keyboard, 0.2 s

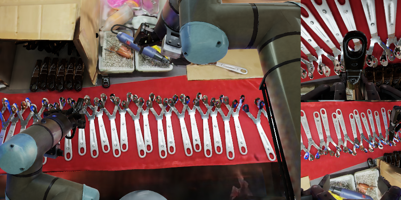R 15 590 366, -28 96 1, -95 -28 12, 88. L -254 763 253, 11 80 59, -98 -2 20, 27. Camera 892, 0 93 36, 100 0 0

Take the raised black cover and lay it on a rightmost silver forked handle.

R> a87 f49 s10 k7 l2 L> x27
